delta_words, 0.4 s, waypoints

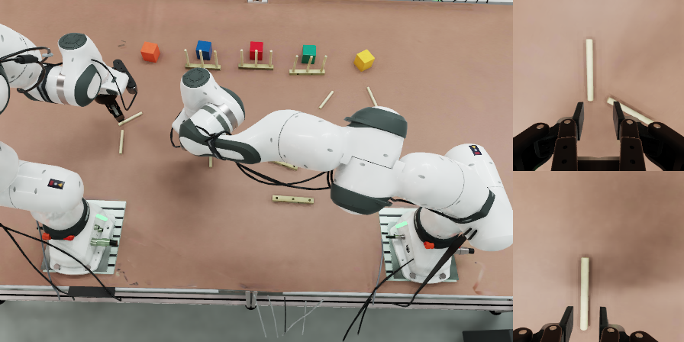R -143 1108 579, -2 100 -1, -100 -2 -5, 28. L -447 1095 686, 0 100 0, 56 0 -83, 35. Camera 1169, 1 91 40, 100 -2 0

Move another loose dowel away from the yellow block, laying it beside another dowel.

R right 75 up 17 away 33 tipaway 1 cw 6 tipright 1 open 1 L right 0 tipaway 0 open 1
